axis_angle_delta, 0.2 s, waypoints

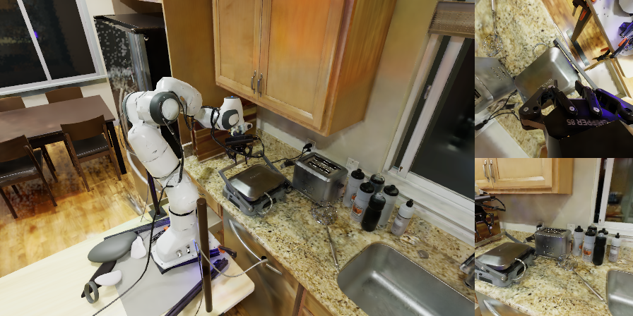R 401 114 273, 3 -17 -98, -81 57 -13, 45. Camera -319 -803 1060, 51 67 -55, 80 -60 0

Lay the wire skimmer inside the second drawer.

position: 1.9 -6.3 -0.8; rotation: 0.85 -0.42 0.32 1.6; gripper: 4.6
